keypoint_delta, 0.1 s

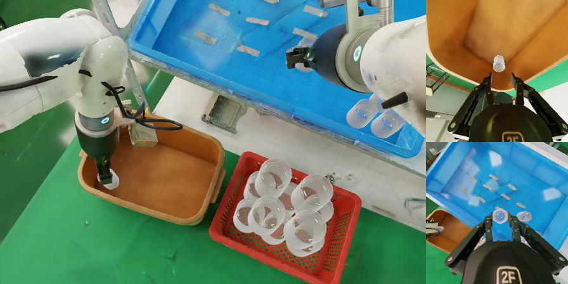R 159 486 362, 0 78 63, 98 -12 14, 38. L -248 774 250, -22 97 -8, 30 -1 -95, 51. Camera 886, 0 92 38, 100 0 0

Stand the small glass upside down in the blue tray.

R500504505538494508464502497 L497508502495500502496499493
